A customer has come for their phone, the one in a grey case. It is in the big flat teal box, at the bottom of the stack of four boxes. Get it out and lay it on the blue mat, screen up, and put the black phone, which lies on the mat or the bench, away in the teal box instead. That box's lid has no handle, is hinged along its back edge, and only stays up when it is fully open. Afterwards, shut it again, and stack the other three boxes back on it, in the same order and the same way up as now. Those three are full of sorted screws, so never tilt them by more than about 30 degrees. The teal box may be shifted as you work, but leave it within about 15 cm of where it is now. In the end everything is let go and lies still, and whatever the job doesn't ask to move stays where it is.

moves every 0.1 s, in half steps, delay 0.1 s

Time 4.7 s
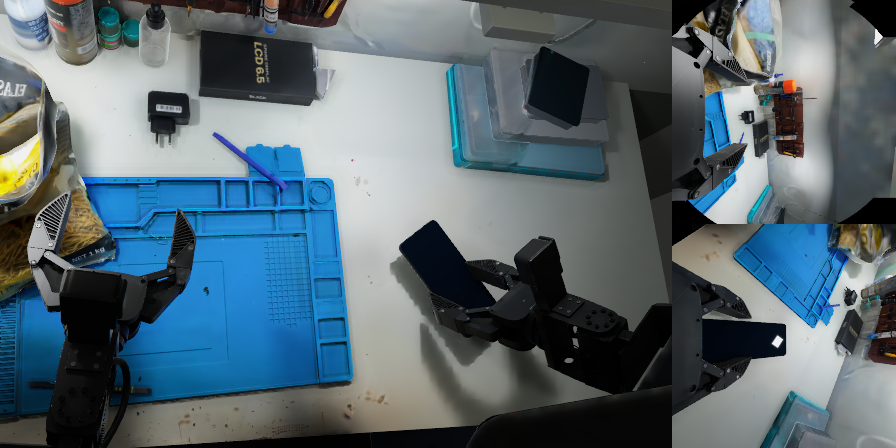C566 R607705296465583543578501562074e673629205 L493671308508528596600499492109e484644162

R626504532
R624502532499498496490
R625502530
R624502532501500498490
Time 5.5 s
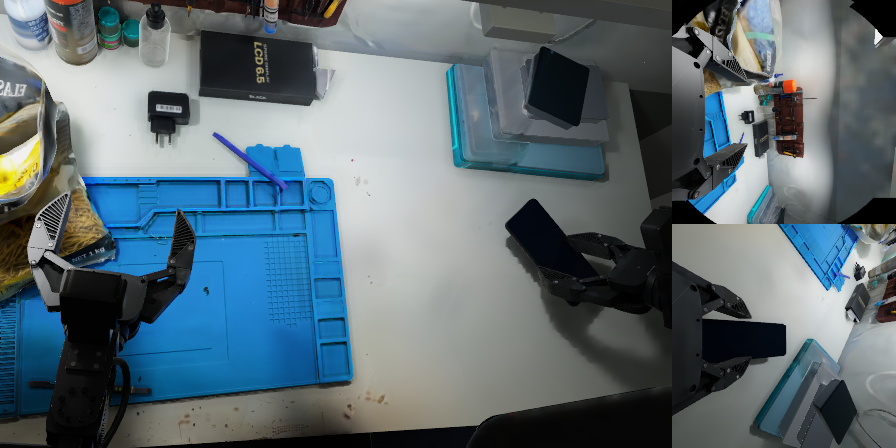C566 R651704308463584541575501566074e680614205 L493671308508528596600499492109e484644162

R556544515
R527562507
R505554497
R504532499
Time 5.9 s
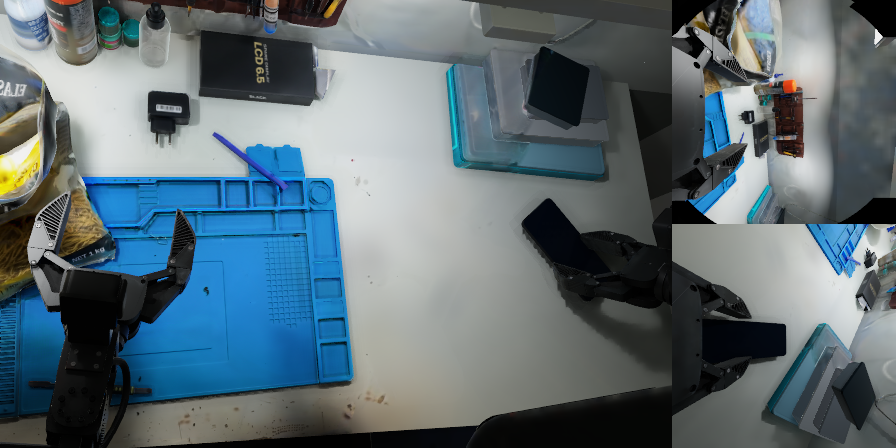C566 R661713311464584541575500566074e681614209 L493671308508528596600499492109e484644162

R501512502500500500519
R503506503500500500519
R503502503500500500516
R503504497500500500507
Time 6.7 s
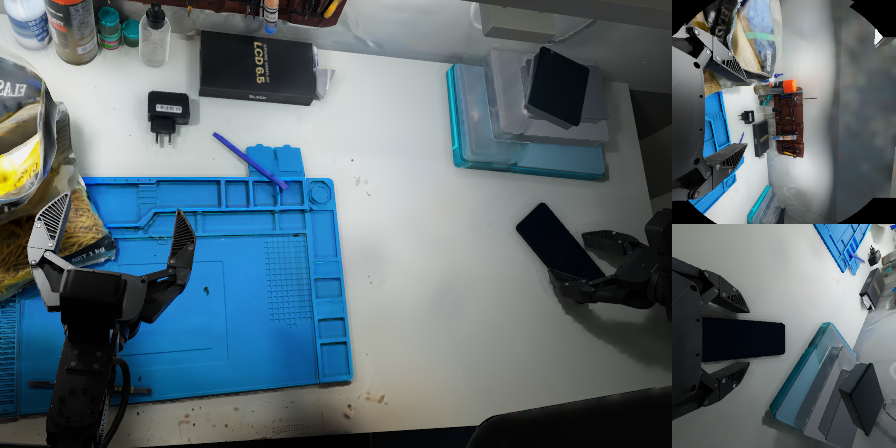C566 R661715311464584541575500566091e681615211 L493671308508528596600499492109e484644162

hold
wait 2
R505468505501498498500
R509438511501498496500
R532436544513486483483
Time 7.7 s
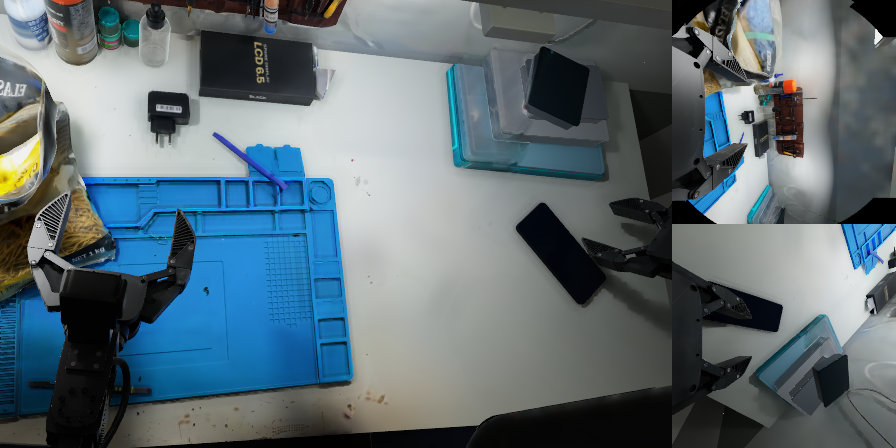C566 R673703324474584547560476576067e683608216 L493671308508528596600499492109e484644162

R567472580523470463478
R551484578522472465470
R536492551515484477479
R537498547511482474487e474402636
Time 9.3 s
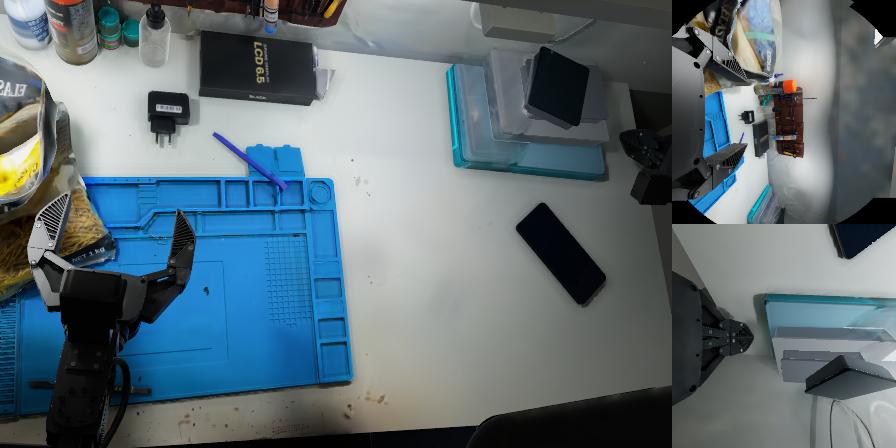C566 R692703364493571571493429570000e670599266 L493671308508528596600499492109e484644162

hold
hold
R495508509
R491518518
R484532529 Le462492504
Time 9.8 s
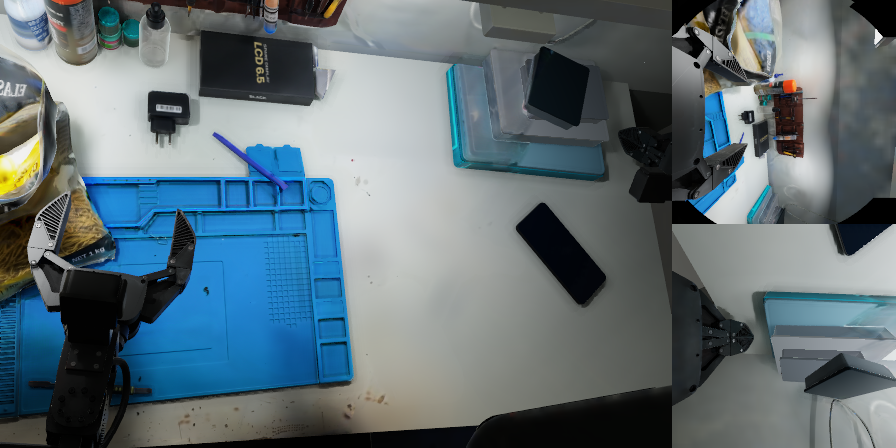C566 R691703366493570571493429570000e669600267 L493671308508528596600499492109e483644162

R482542537 Le453488506
R476538527 L504502499
R475532514
R476518506
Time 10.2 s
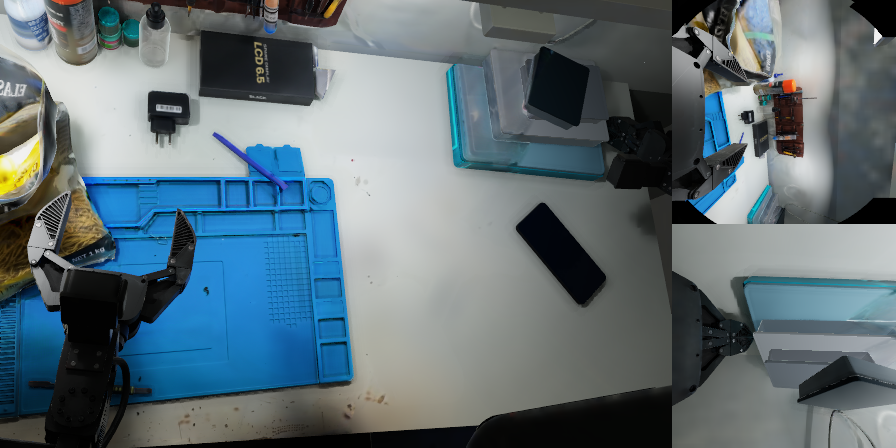C566 R687709372493570571493429570000e663609271 L493671308508528596600500492109e478643163

R470508502 Le464490505
R459502497 Le461490506
R448500494
R434500490
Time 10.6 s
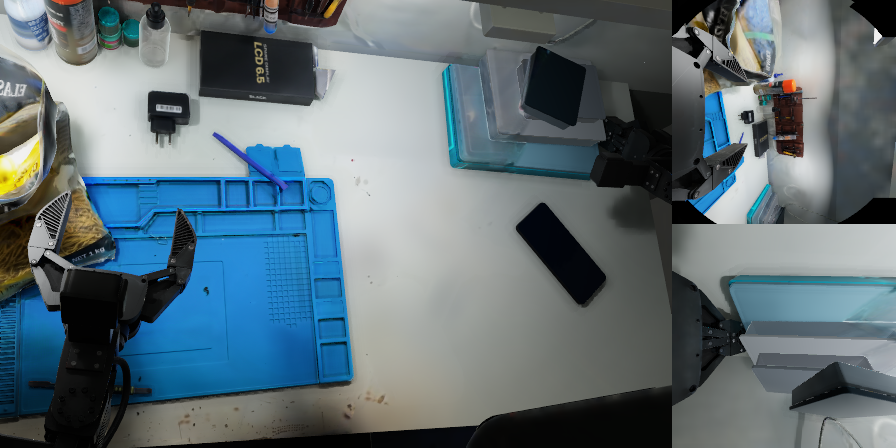C566 R681711372494570571493429570000e662606272 L493671308508528596600500492109e475642163

R430500489
R430498489 L519504507498506501500
R430498489 L541506517495512503500
R428500489 L580508534495522505500
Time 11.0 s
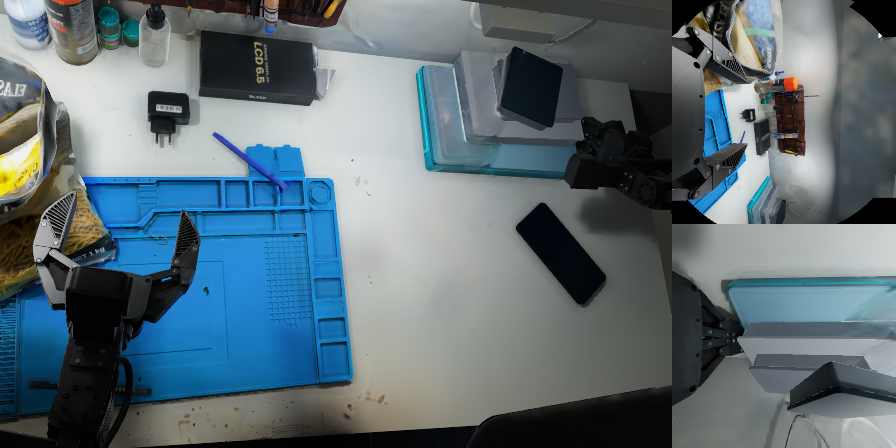C566 R670711370494570571493429570000e663599274 L495672309510530595599500490109e473644166

R426500488 L608508546493530504500
R426500488 L620508553492534506500
R428500489 L620506555494536507500
R433500488 L620506553492536506500
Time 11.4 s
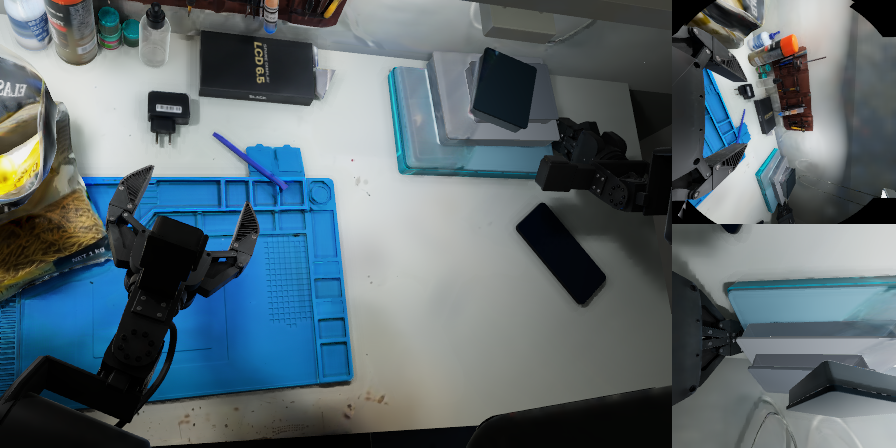C566 R657711368494570571493429570000e661595275 L516676317528537589595502469109e469653182

R433500488 L616508552492534506500
R448500492 L618504555494534507500
R460500495 L618508553492534508500
R493492494 L618508555492534508500
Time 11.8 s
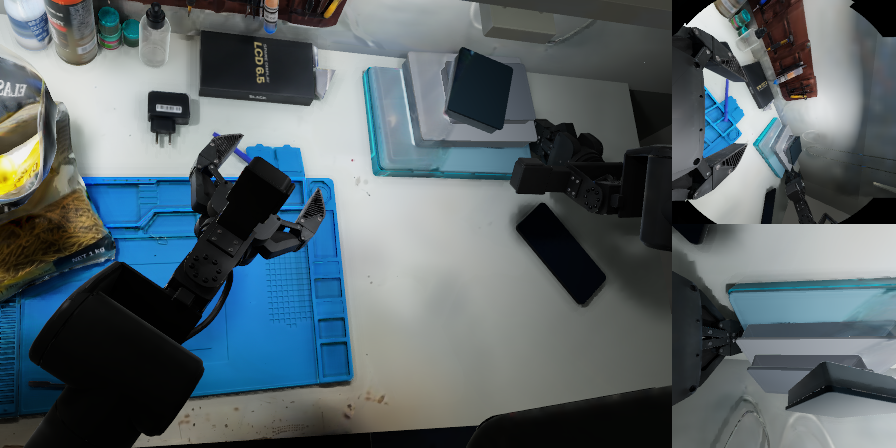C566 R648711367494570571493429570000e660592277 L540680326547545576585503447109e470660207

R515482490 L618506555492534506500
R528466474492506514514 L616510554492532506500
R529454460484514527513 L614510554492532508500
R524440457482520537531 L604518553494530509500
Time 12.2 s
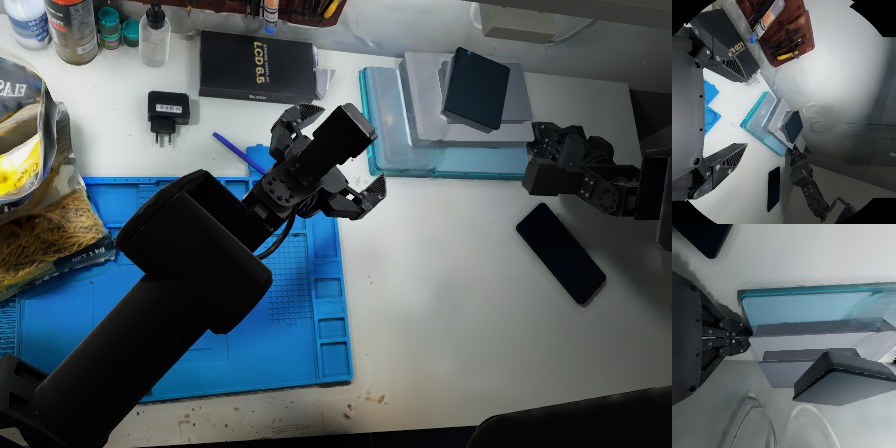C566 R649707362490573568499432573005e664589272 L565683336561552559569501428109e478661234

R514436454480522544524e569478407 L593520556494526507500
R498452468479522546535e551498427 L571536552496518505494
R485468486481524547524 L554544554499510504494e532466567
R473482499480522544535 L532552544497504503491e520472547
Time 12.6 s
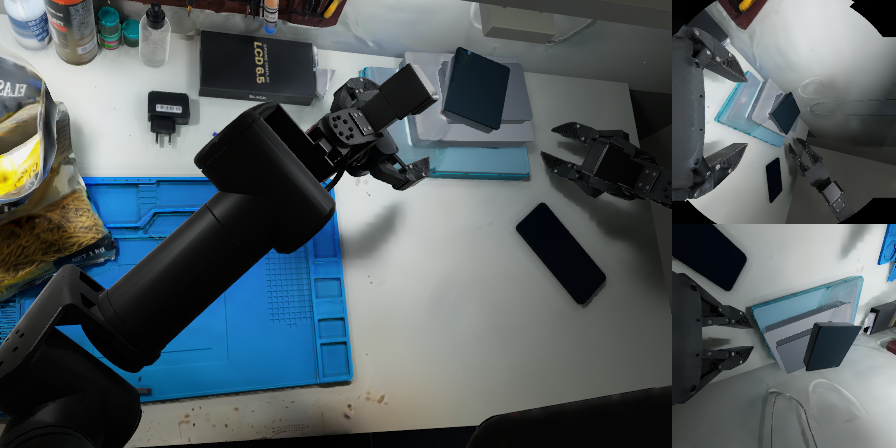C566 R650698354476578557529449581041e675585259 L583688346569556546556500417107e487655253

R473492499478522544525 L516544540499500504494
R469500498477522546535 L504524522
R470504496477522546524 L498508508
R472506495478520544535 L495500505
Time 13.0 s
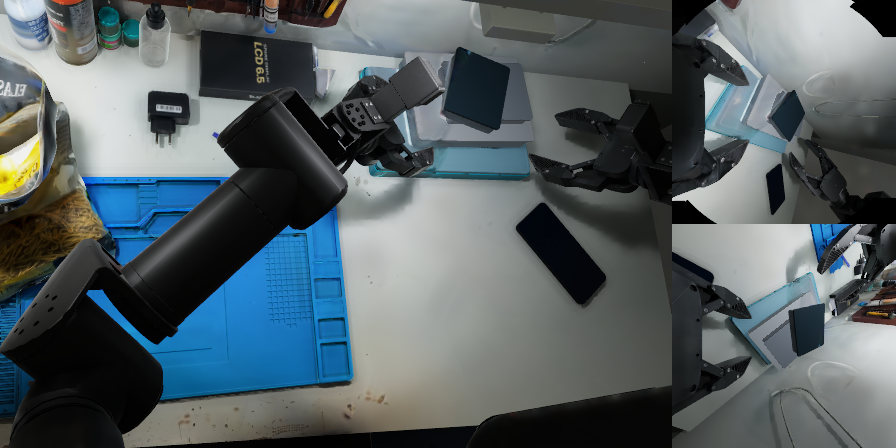C566 R644696353458576550555477580078e675588258 L588695351569558545555500416100e491651259

R468506495478520544525 L495500503e482488512
R482506497485512525516 L495500503e482488512
R497506497495502505506 L488502507
L495502503
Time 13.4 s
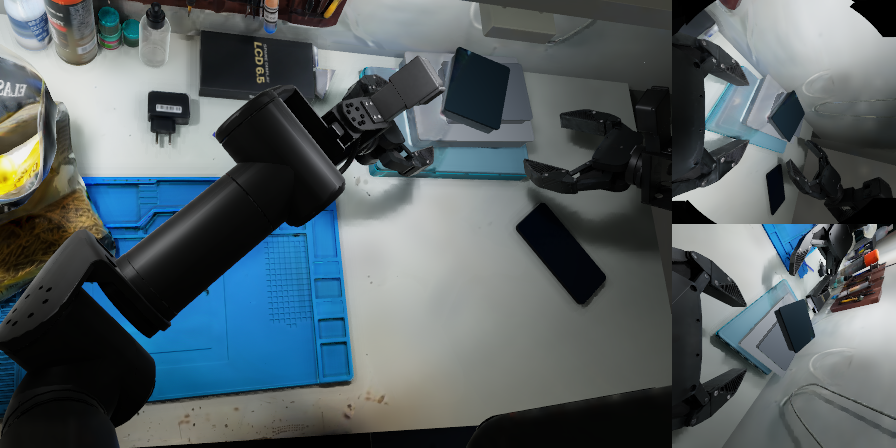C566 R639697352446571546565500576108e674592260 L587695351568558545555500416100e490650260

hold
hold
hold
hold
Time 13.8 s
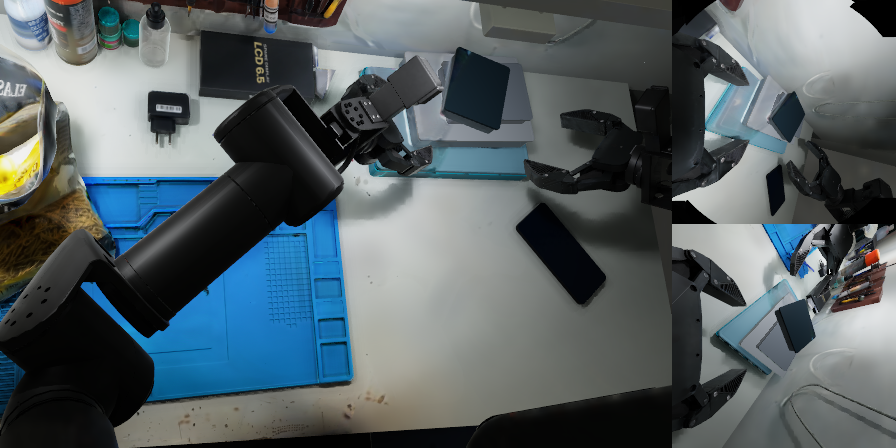C566 R639697352447571546565500576108e674592260 L587695351568558545555500417100e489650260

hold
hold
R502504509500492500500 L511504497500492500500
R502506517500484500500 L525508492500484500500
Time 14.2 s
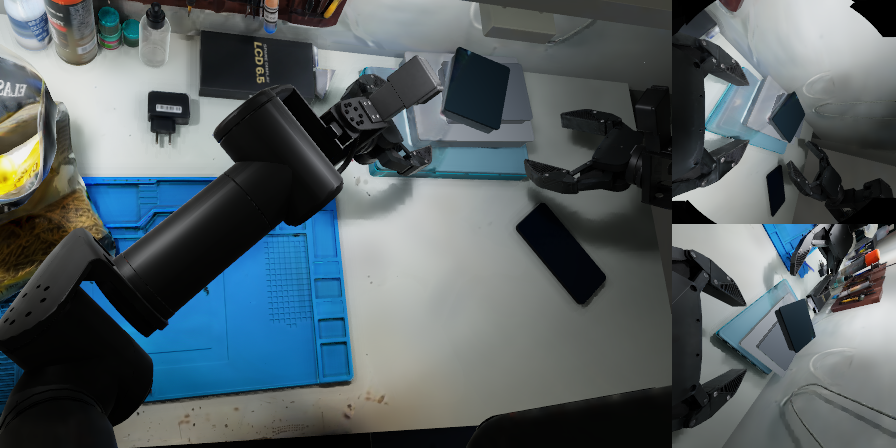C566 R639697353446571545564500576108e674592261 L587695352567558546556500417100e490650260

R493524527500484500500 L545524496499484498500
R485540533500486500500 L549538509501486498500
R470552527498490499500 L542548522498492499500e545486518
R463554521 L539548525e539474531
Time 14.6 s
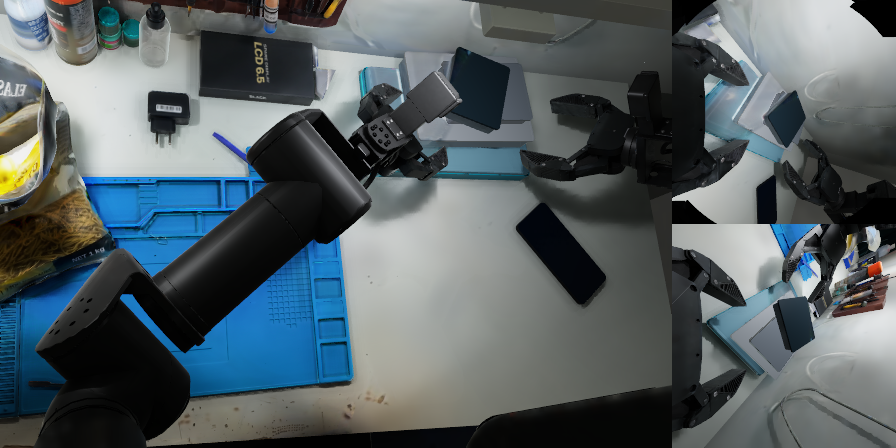C566 R637701359441570540556500583108e667597269 L595700353563557553565500424100e498652259

R464536511 L524528527
R469518506 L527512516
R482506504500502500488 L518502509502500501488
R488504499500502500488 L507500506503500503488
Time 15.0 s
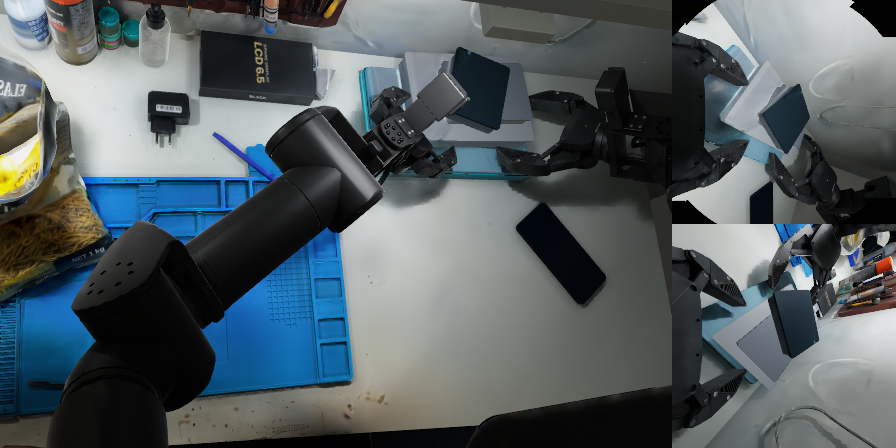C566 R631707362441571539555500583108e662602273 L600706357562557553565499424099e503647265

R492500498500500500483 L507498498500500500483
R487500494499498502488 L512498493498502499488
R482498491499496504492 L515494492498504499491
R480494490499496504493 L515490490501504498492
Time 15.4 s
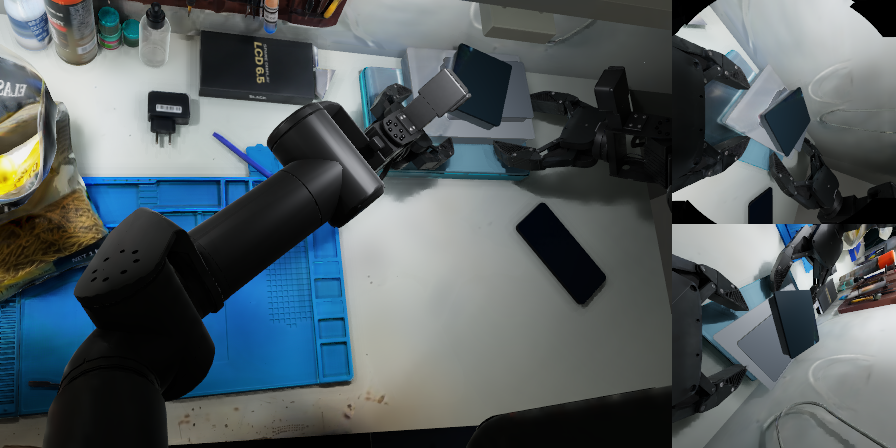C566 R632707363443571541557499582097e663601273 L599706359561558555566501425089e502645267

R480476490499496504493 L515470490501504498492
R479458492499496502494 L517452490501502498493e481484518
R480464499 L520454495501502496494e487484517
R479480502 L521468498503506497495
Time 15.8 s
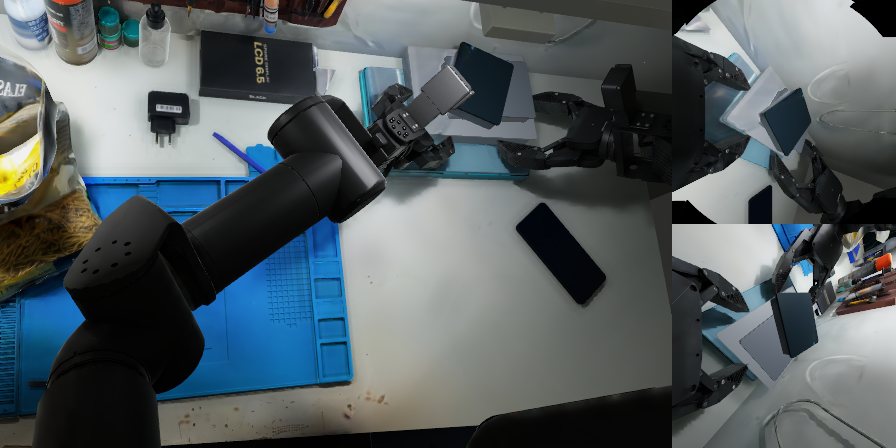C566 R632703362443572540557499582093e665598272 L598703358560559554567501426085e500644268

R478494496499496504500 L521484491501506496500
R478496496499496504507 L521486491501504496500
R478494496499496504500 L523484492501504496506
R478494496501496504500 L523484492
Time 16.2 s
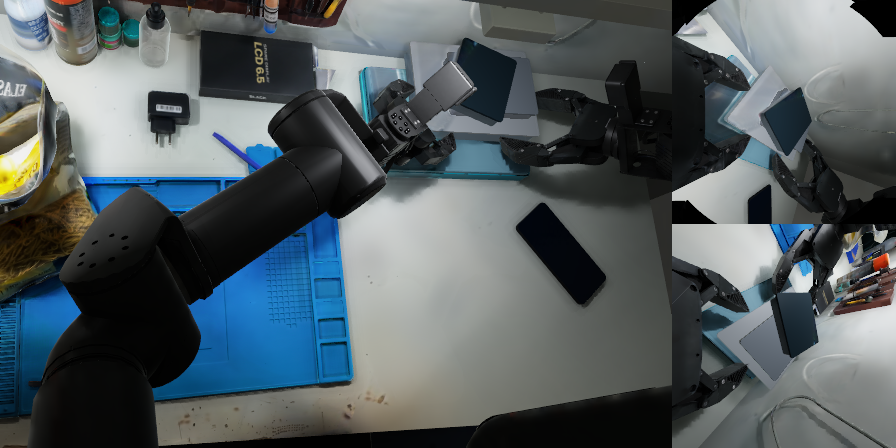C566 R633702362443572540557499582093e665597271 L598702358560559554566501425085e500643269

R478494498501496504500 L523484492
R478496498 L523484492
R478496496 L523484492
R478496498 L522484494502504494500
R478494498 L522482494502502494500
R476494498 L523482492
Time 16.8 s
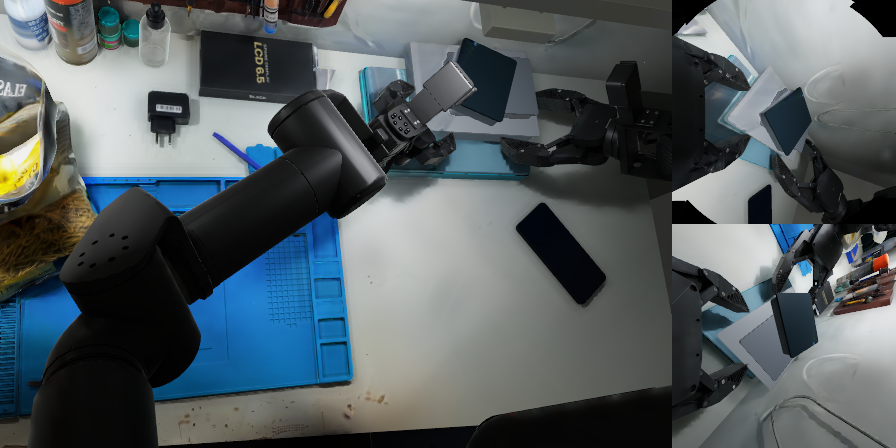C566 R633702362443572540557499582093e665597271 L598702358560559554566501425084e500643269

R476494498 L521484491
R476494498 L521484493
R476494498 L522482494501504496500
R475494477 L520482472501504496500
R473494455 L517482451501504496500
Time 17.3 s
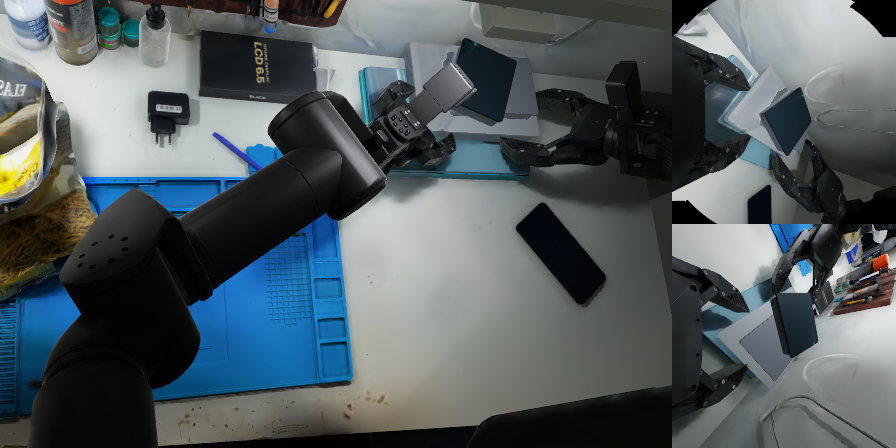C566 R632702361443572541557499582093e666597270 L598702358560559555567502425084e499644268

R471496422 L516484417500506494500
R471496401499498504500 L515484398500506494500
R470494390 L514486388500506494500
R468490390 L512484387502506494500
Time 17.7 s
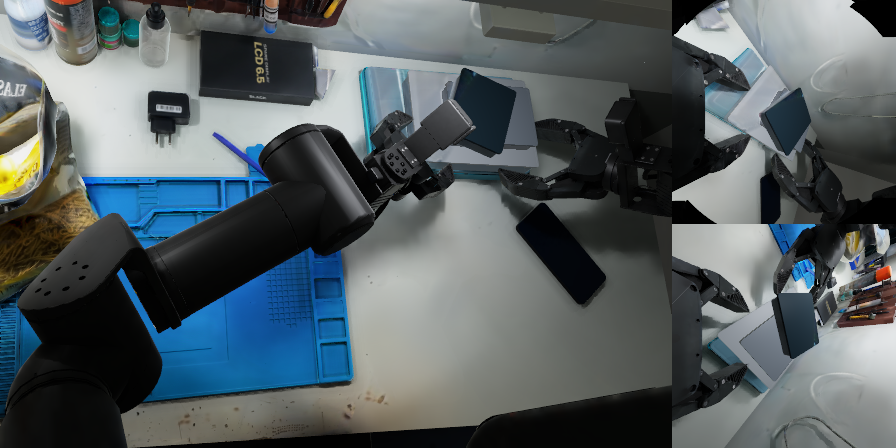C566 R631702346444572541558498582093e673593261 L597702343560559554566501425084e491648262

R467490392498498506500 L510484387501506496500e455522459
R467490392500500506500 L510484387499506496500e460520458
R467488394500500506500 L508484388499506496500
R464486395500500506500 L508484388500506494500
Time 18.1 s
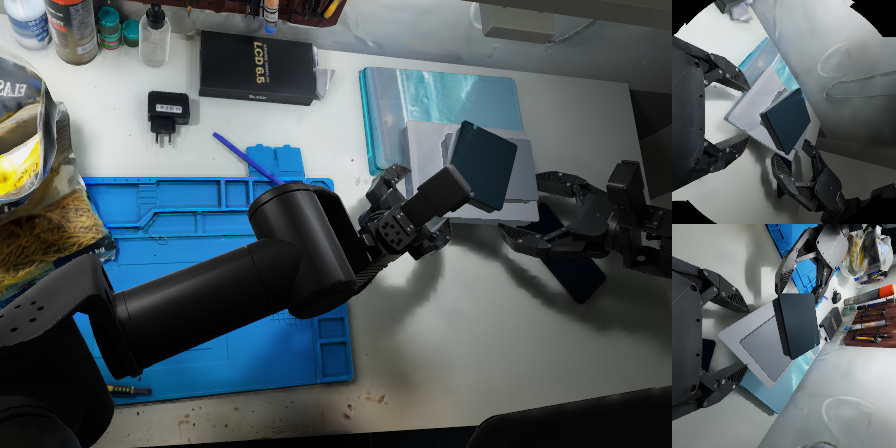C566 R630703324445573540558499581093e682594240 L595702322561559553565502424084e482653253

R463480401502500509500 L506486388500506494500
R462476405504502509500 L505488389501504496500
R467480400502502507500 L509488384499506496500
R470488390500500506500 L508490380497508495500
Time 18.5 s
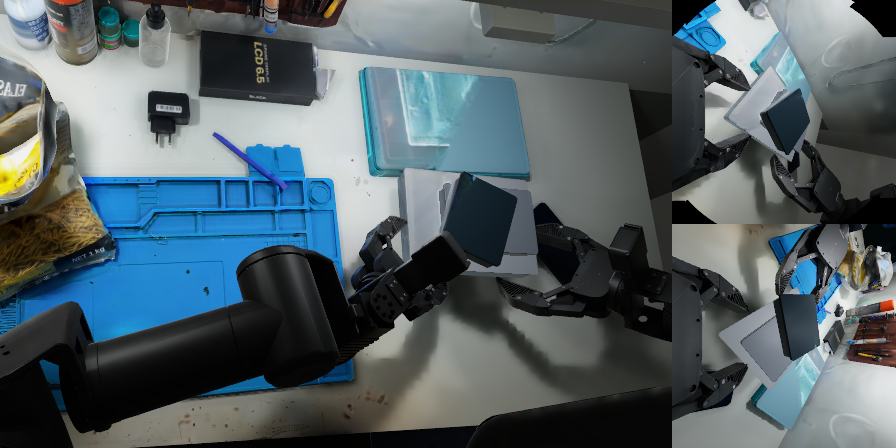C566 R627703304445573542560498580093e683606209 L593701303561558553564503423084e475656244

R469498400500498506500 L507496396497506495500e483516441
R472508414498498506500 L510504411497504495500e490514445
R473524441498498506500 L511520435497504495500
R475536462500498506500 L512532456499504496500
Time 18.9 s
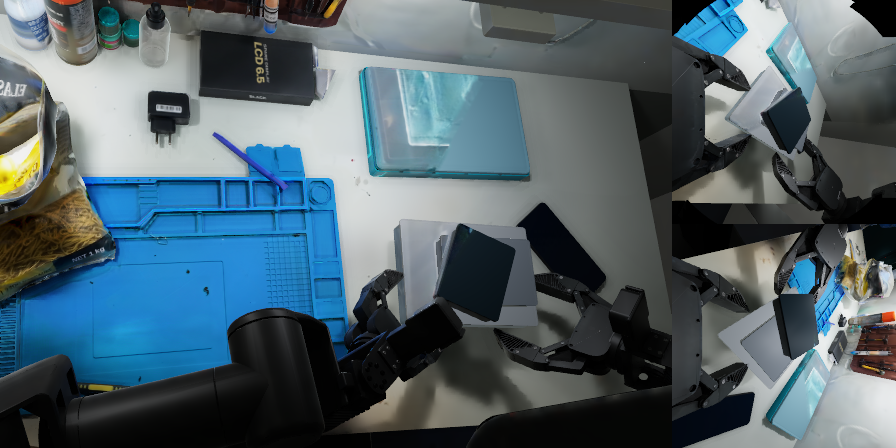C566 R626705288446572543561498580093e680605194 L591704286562559552562502422083e471659234

R477534479500496506500 L513530475499502496500
R478526490498496506500 L515522483497502495500
R478516498 L515514490497502495500
R478510498 L517508492499502496500
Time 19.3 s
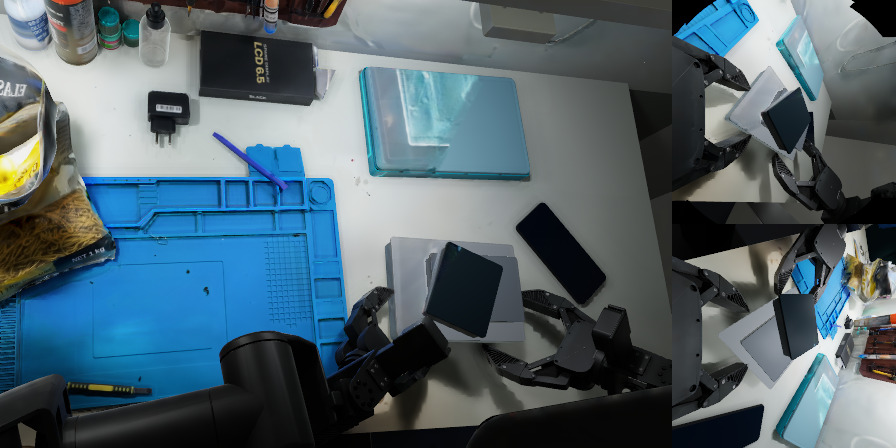C566 R625712284445572542561499580093e680607195 L591711282562559551562502422083e470659231

R480506499e496514501 L517502490499504496500
R480502497e496512499 L518500488499504496500
R485500494499496504514 L509500488497504495514
R489500493499496504510 L503498488497504497511
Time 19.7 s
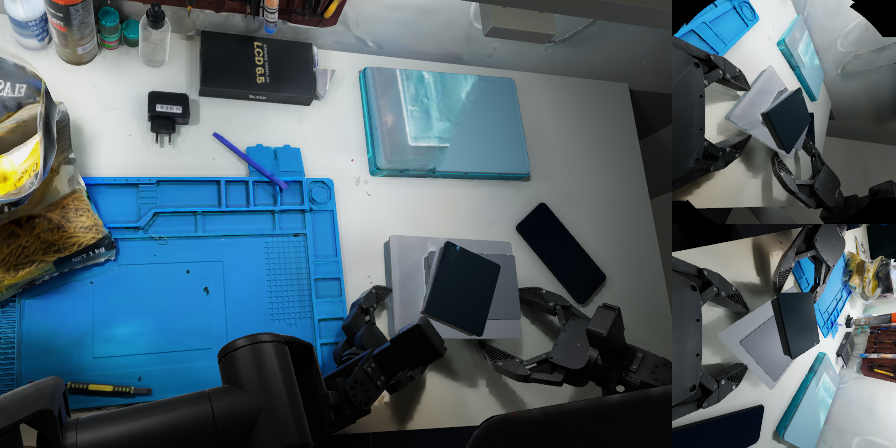C566 R625714285445572543561499579095e679609196 L591713283563558552562502422085e470659231

R502498494499498504512 L492498490499502498512
R516500500500500500506 L485498494501500498506
R513500499 L489500495
R504500499 L499500496
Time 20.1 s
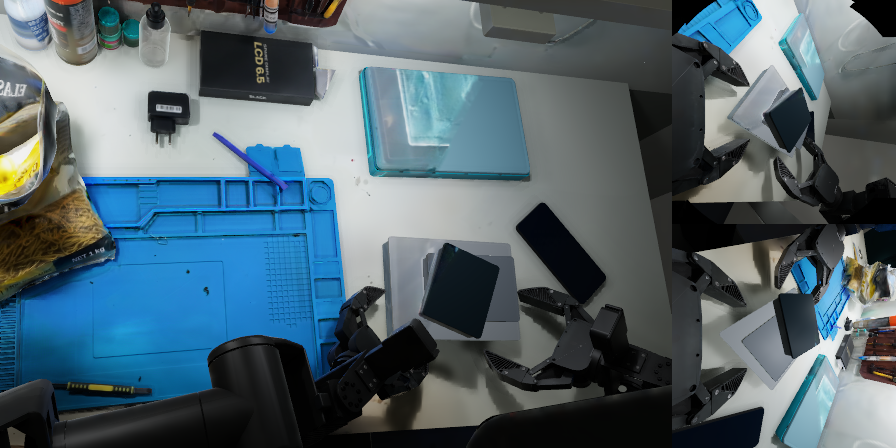C566 R626714285443571542559500581107e679609196 L589713282564557551562500421098e468658230

L503498497
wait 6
R513478489 L489478489500500500506
R528458481 L475458479500500500506
R531430484 L472430482500500500509
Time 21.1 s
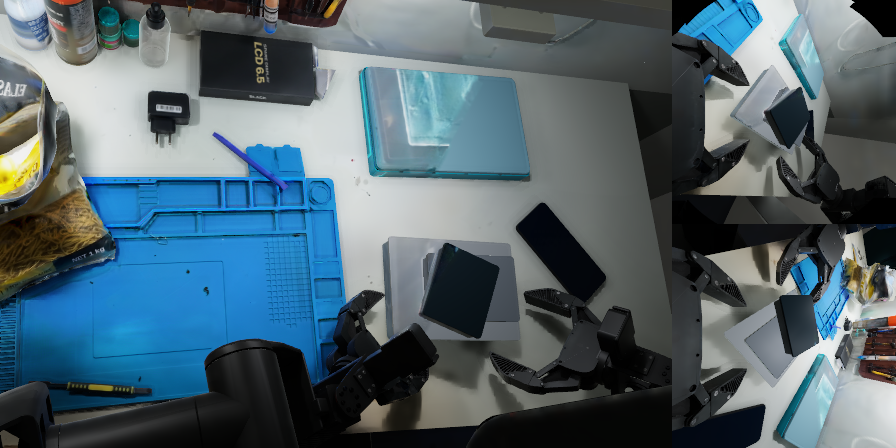C566 R628711283443571542559500581107e679607193 L588710279565557550561500421100e466658230

R526412488 L476412489500500500507
R521410516502504501500 L485404519502496499500
R517418536502506501500 L486412544502492501500
R514446572504512501500 L493442581499484502500
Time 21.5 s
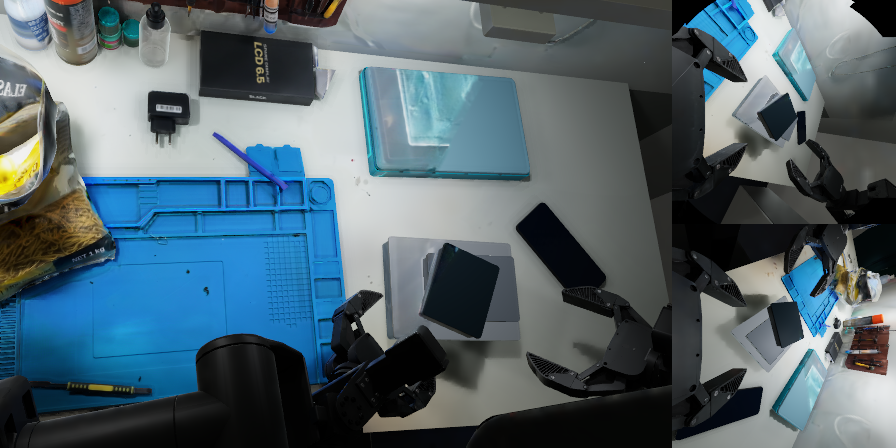C566 R633695283443571542561501579107e677600186 L584695278564559550562499422108e463656230

R513472597506518502500 L500466608500478500500e555522517
R511486613506520502500 L499488620499474502500e568524516
R510492615506520502500 L499494618497472503500
R508494616506520502500 L501496620497472503500
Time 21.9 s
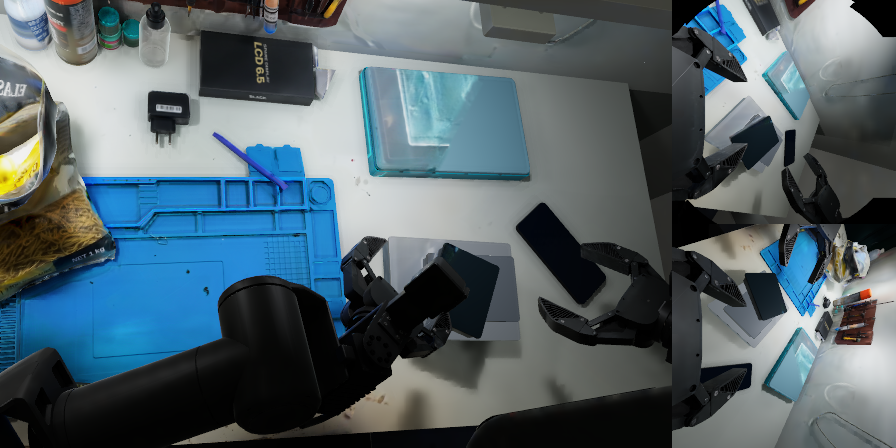C566 R636690302449569552571500570107e680603193 L584689297555560558573500431108e473659235

R510496615503520503500 L500494622497472503500
R510494615503520503500e515518591 L499496620497472503500
R512494617506520502500e511506596 L501496620498474501500
R506504607506516502500 L500510606498478501500
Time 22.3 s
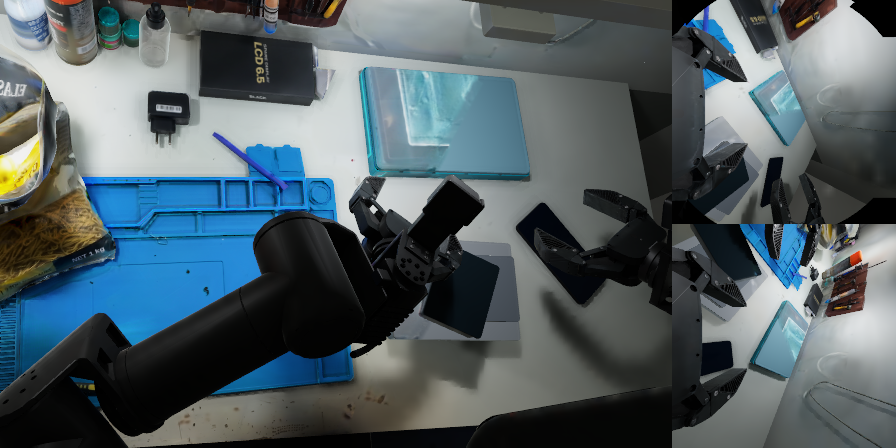C566 R639690325457566561582501557107e683605212 L585688320542563565584500446108e487660242

R503516594504514501500 L500522593497480503500
R504538563501510498500 L504546569498488501500
R504536530 L502530538e498484531
R494564513493498494500 L499544527499496502500e493484527
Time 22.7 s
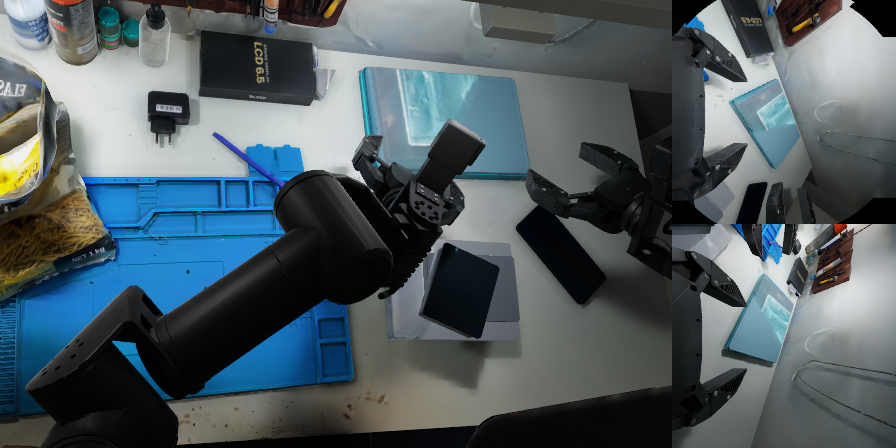C566 R639691343462562568587501549107e683594238 L586694336535564569590499456108e496658249

R493582517 L501558534
R483594518 L503582528
R488572497 L503550513
R494534490 L499518504
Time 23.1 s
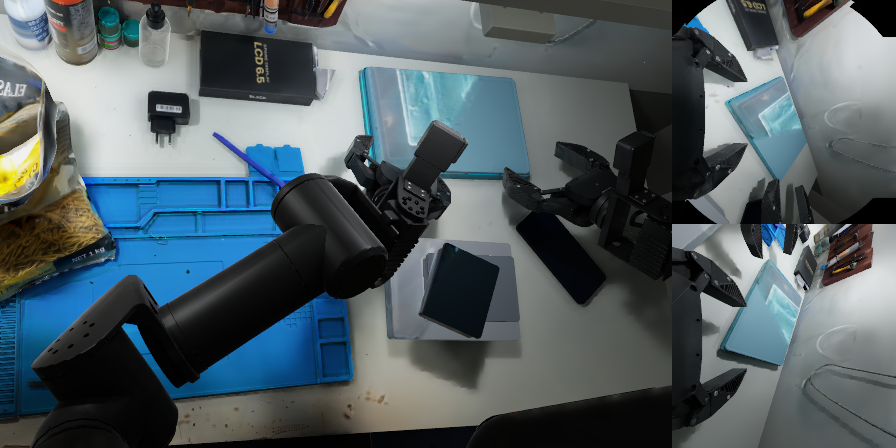C566 R638704347462563567587500548107e676593257 L586705341533564569590500457108e496656252

R501506498 L501496504
hold
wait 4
R494512500 L506512502
R486524498 L514524502
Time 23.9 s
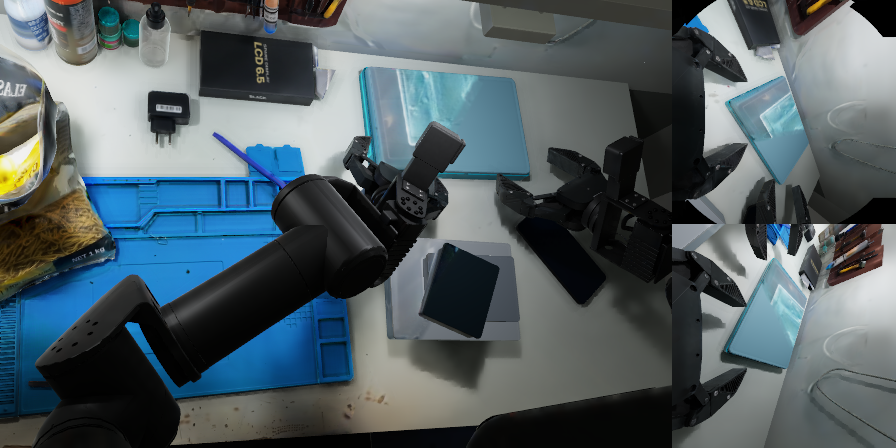C566 R637707347463564567587500549107e675595259 L587706342533564569590500457108e497656252

R474534495 L523534498
R469536492 L530534498
R467524493 L532522498e522488518
R469512494 L531510500e518484524
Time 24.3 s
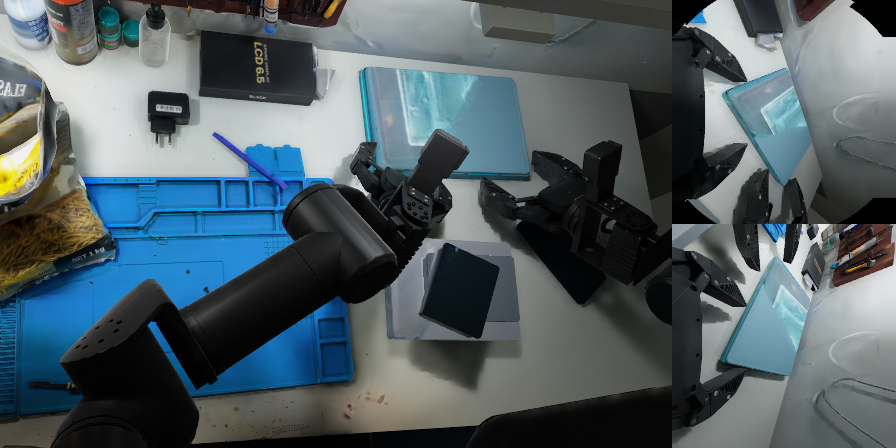C566 R633712347463564567587500548107e672598263 L591712342533564569590500457109e501656253

R476502496 L522502504
R473500493 L520500495
R471494492499494502500 L519494491
R471490492499494504500 L517488490
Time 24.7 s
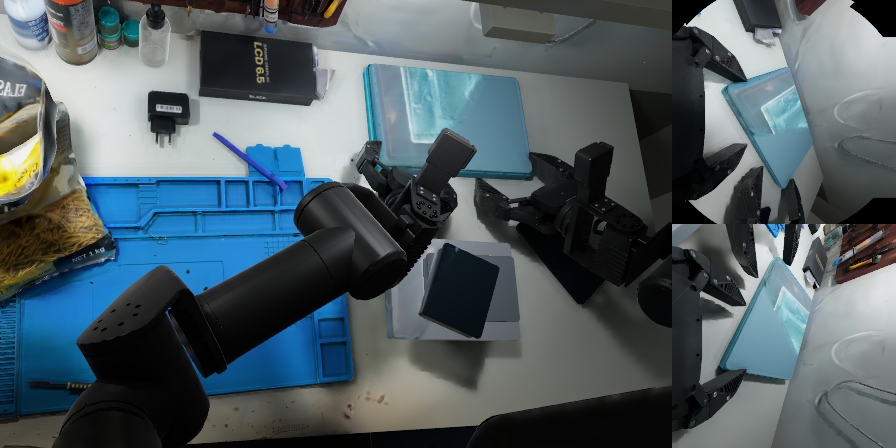C566 R632713347466565568589499546109e671599264 L593713344531564570591501459109e503654256

R472476495499492504500 L519474491e492486521
R474464497501492502500 L521462493e489484526
R479446502506490500500 L522442502503504497500
R484436504509486496500 L526430503504504495500
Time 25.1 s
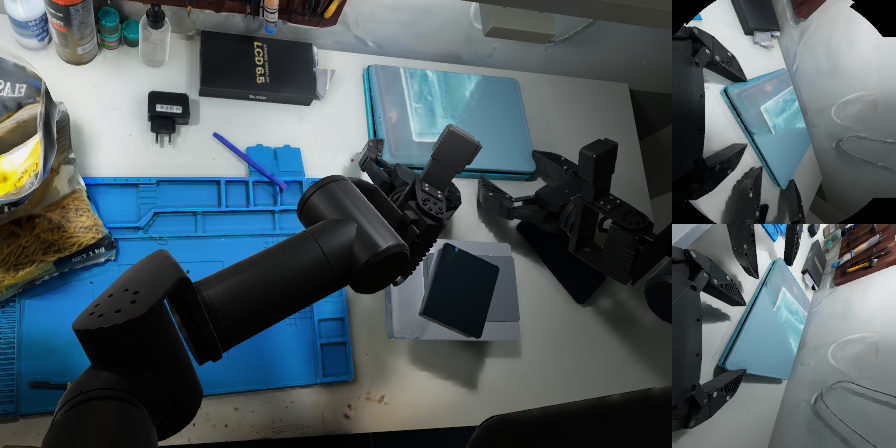C566 R632709346465565567588498548109e673596262 L593709344530565570591502459109e502652259

R489432518511498497500 L530424510506504493500
R490434528513512497500 L531426515508504494500
R488440536511518499500 L530432520506502493500
R488444538508520500500 L529436522506502493500e504472532
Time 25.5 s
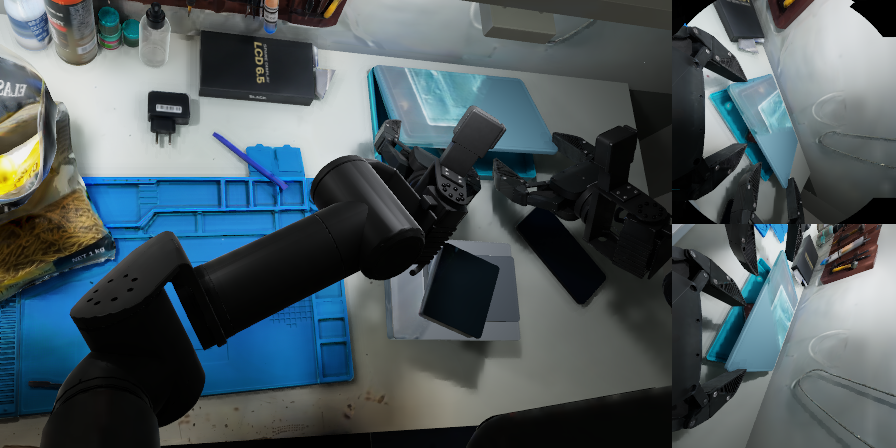C566 R634698351472562574590490542109e675591258 L595697347532562572591502458109e502649262

R486444546508524502500 L525438530506504493500e501468535
R481448549507524504500 L520444532507504496500
R488468538505510504500 L497472520505502497500
R500486525 L480494505
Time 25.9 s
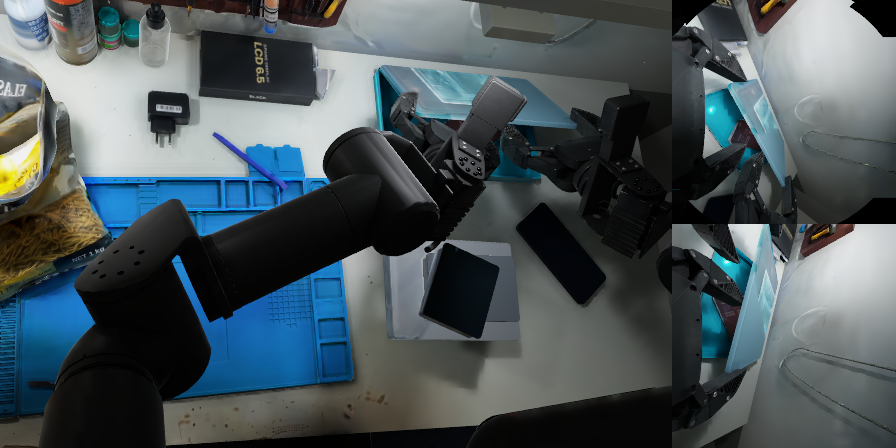C566 R636689360487558580596488524109e674589260 L597687353533558574591501458109e501645267

R511488528 L470504490e456498503
R519482536 L460504487e449498503
R508466554 L457492476
R497454565 L460484464
